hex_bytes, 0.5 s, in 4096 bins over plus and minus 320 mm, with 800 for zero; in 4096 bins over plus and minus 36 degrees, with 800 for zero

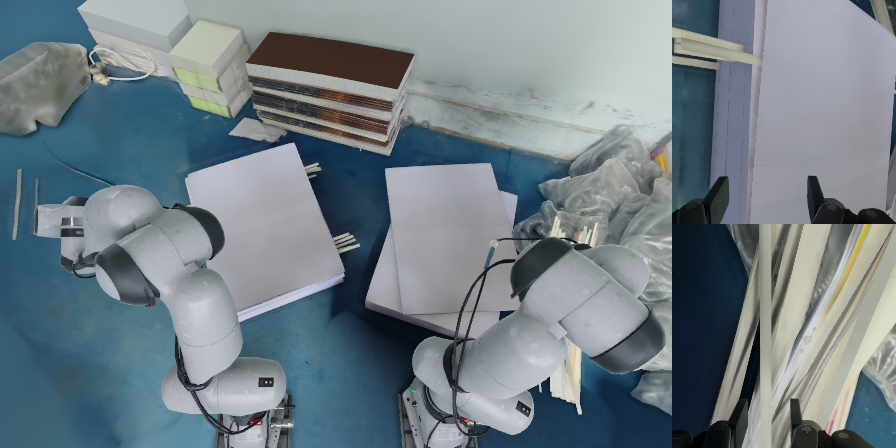R 684 1160 324, 16 97 15, 99 -17 1, 34. L -515 1051 568, 59 72 36, 64 -70 32, 60. Camera 1237, 0 88 47, 100 1 0

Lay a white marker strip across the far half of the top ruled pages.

80A8018707C07DD7F99EC80080080080080080053B
